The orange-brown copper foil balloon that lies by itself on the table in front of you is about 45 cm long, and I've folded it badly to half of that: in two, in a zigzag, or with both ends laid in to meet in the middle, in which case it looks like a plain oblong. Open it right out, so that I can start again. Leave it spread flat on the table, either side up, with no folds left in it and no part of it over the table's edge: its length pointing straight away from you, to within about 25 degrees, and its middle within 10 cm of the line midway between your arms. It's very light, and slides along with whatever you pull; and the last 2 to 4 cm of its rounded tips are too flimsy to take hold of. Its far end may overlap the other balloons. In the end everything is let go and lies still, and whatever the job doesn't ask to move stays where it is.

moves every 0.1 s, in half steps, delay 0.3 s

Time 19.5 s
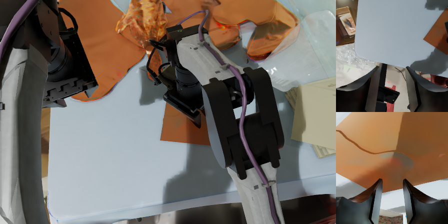C559 R510678351502600494565503576034 L452611328482589542592500539040

hold
hold
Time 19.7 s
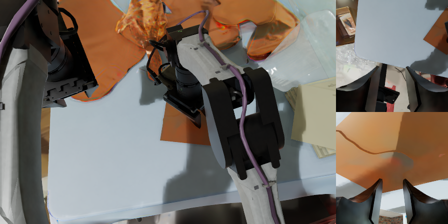C559 R510678351502600495565503576034 L452611328482589542592500539040

R500498500
R500496500
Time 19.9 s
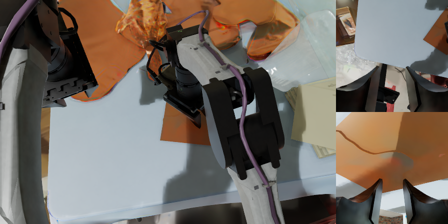C559 R510678351502600495565503576034 L452611328482589542592500539040

R500496500
R500496500
R498496500
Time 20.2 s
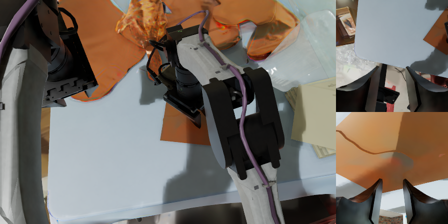C559 R510678351502600495565503576034 L452611328482589542592500539040

R500496500
R500496500
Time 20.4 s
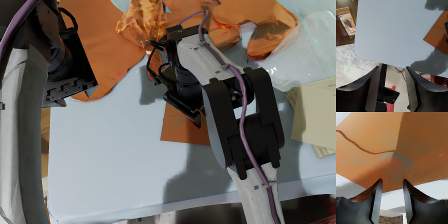C559 R510678351502600495565503576034 L452611328482589542592500539040

R498496502
R499496504
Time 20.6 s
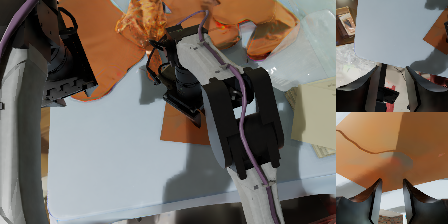C559 R510678351502600494565503576034 L452611328482589542592500539040

R499498504
hold
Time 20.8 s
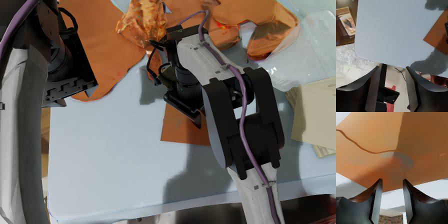C559 R510678351502600494565503576034 L452611328482589542592500539040

hold
hold
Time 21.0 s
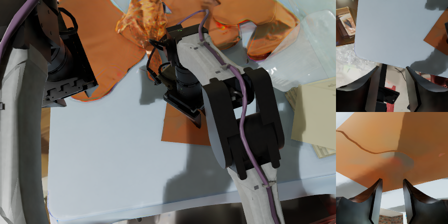C559 R510677351502600494565503576034 L452611328482589542592500539040

R498500500500500500466
R498500500500500500466
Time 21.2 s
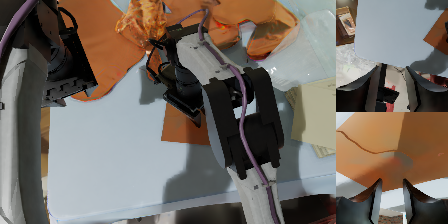C559 R510677351502600494565503576034 L452611328482589542592500539040

R498500500500500500484
R500502500500500500492
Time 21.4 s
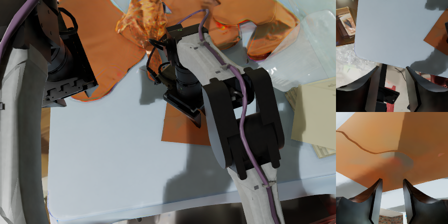C559 R510677351502600494565503576025 L452611328482589542592500539040

R500502500500500500492
R500502500500500500492
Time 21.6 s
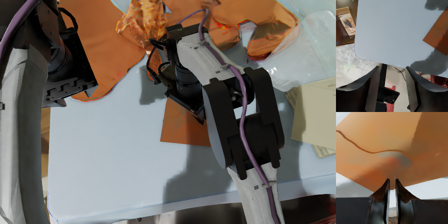C559 R510677351502600494565503576009 L452611328482589542592500539040

hold
hold
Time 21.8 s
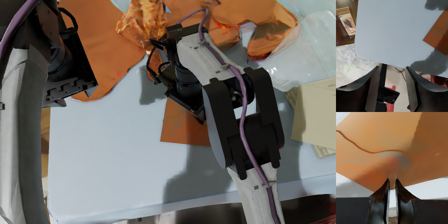C559 R510677351502600494565503576009 L452611328482589542592500539040

hold
hold
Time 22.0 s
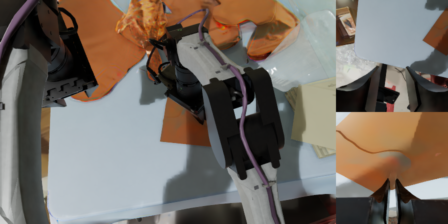C559 R510677351502600494565503576009 L452611328482589542592500539040

R500488500512502510492
R500474498522502518492
R500440490535496536492
R491406498550488552492
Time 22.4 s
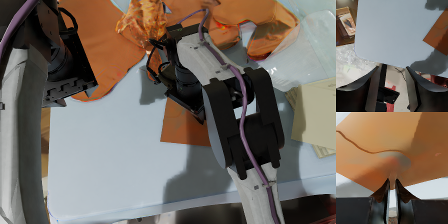C559 R510677351502600494565503576009 L452611328482589542592500539040

R485392497554474563492
R479396494555462567492
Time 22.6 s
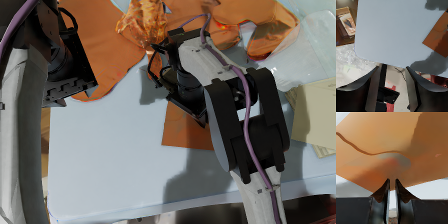C559 R511677347501600496565503576009 L452611328482589542592500539040

R470418479544444563492
R465438466533430557492
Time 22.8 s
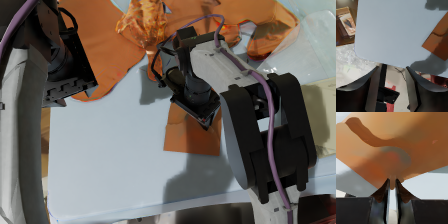C559 R513670344490599505564503577009 L452611328482589542592500539040

R461454456522420545492
R461464444517412536492
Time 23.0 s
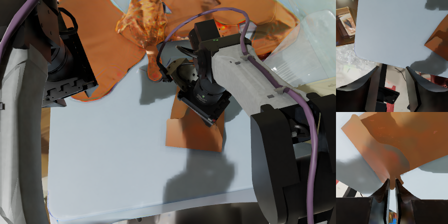C559 R513661341476596515557502582008 L452611328482589542592500539040

R462484428508410521492
R465500409501410508492
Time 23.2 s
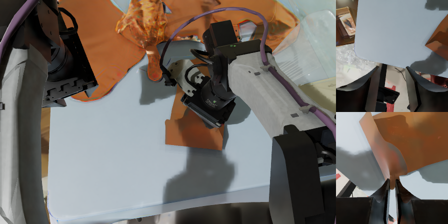C559 R513657338463591516544503590008 L452611328482589542592500539040

R467524396500414490492
R463540387502416477492
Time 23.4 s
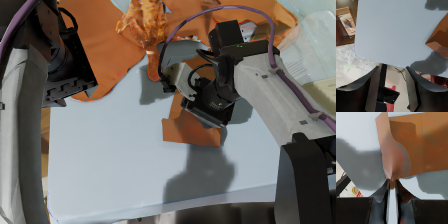C559 R511655335454588511525501597008 L452611328482589542592500539040

R471564400507430462492
R486580423515444450492
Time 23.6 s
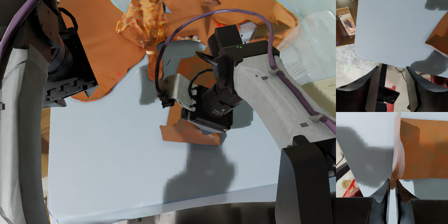C559 R509655330454589502505500600008 L452611328482589542592500539040

R499578462520462454492
R504566497525476461492
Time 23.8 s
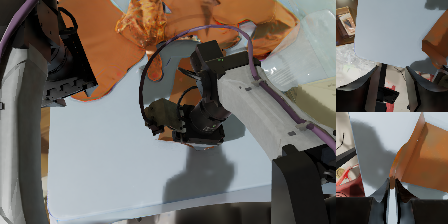C559 R505659321460591492484502599008 L452611328482589542592500539040

R506540521522490478492
R508528523516498487492
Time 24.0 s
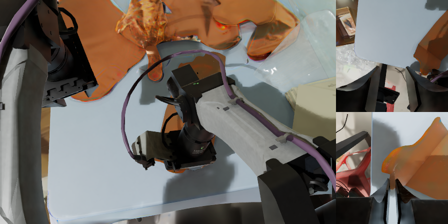C559 R503665312474595486468505595008 L452611328482589542592500539040

R506522513509502492492
R505520505
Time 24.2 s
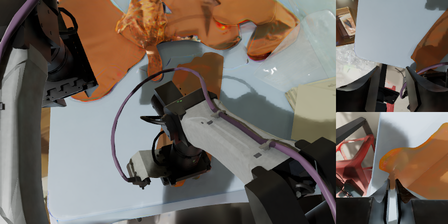C559 R503669311483598490462503592008 L452611328482589542592500539040

R502520500
R501520496
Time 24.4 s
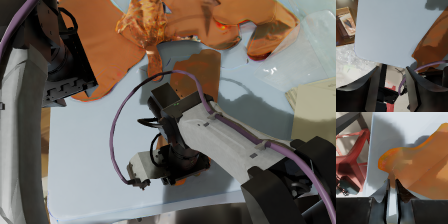C559 R503669313486599494461500592008 L452611328482589542592500539040

R499516496
R500510498
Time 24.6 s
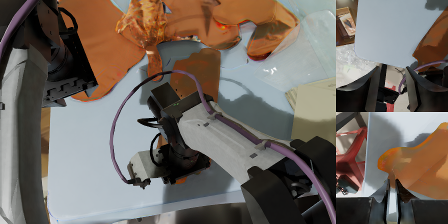C559 R504669314487599495461500592008 L452611328482589542592500539040

R498504500
hold
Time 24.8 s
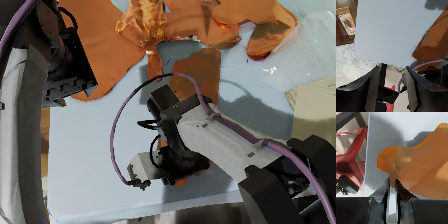C559 R504671313488599495461500592008 L452611328482589542592500539040

hold
hold
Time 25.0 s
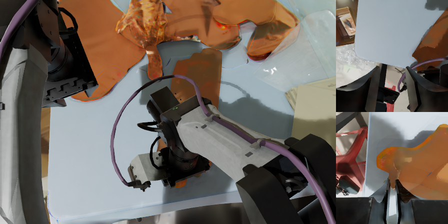C559 R504672313488599495462500592008 L452611328482589542592500539040

hold
hold
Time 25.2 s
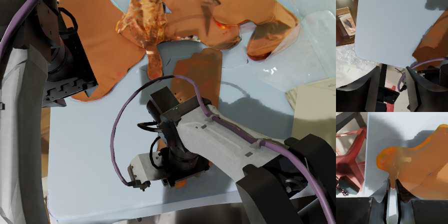C559 R504672313488599495462500592008 L452611328482589542592500539040

hold
hold
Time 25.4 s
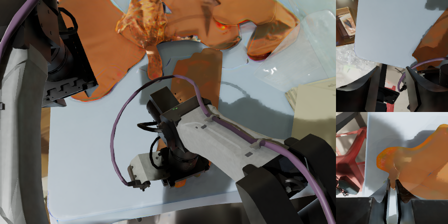C559 R504672313488599495462500592008 L452611328482589542592500539040

hold
hold
